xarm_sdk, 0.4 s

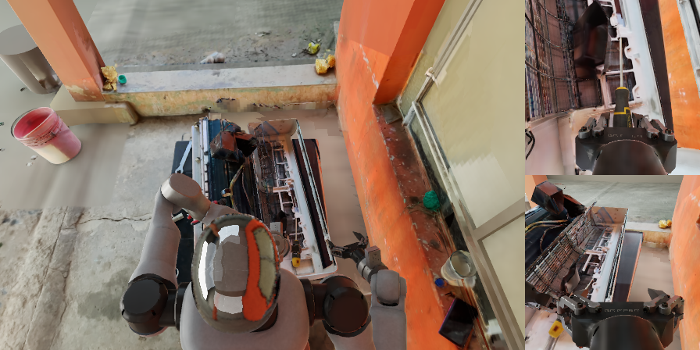R 299 -340 216, 79 22 -58, 27 -96 0, 102. L 302 -186 46, 24 -38 -89, -9 -92 37, 40. Camera -142 -33 1331, 54 -2 -84, -3 -100 0
right.set_servo_cartesian([299.1, -339.9, 216.2, -179.8, -54.8, 15.6])
right.set_gripper_position(850)
left.set_servo_cartesian([302.3, -185.8, 45.8, 157.5, -14.5, 0.6])
left.set_gripper_position(332)

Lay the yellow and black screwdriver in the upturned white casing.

left.set_servo_cartesian([300.2, -181.2, 64.6, 157.4, -14.5, 0.6])
left.set_gripper_position(419)
